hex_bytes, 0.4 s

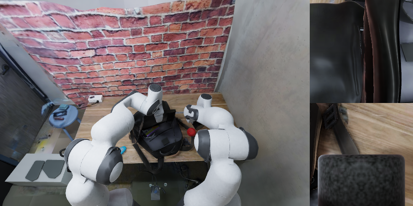R 311 969 628, -1 100 0, 94 1 35, 70. L -27 826 607, -5 99 12, 32 13 -94, 20. Camera 1165, -2 76 65, 100 3 0

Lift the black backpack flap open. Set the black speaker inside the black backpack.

79279B7E17EE8058462A27FE78281371D8037FFCAB
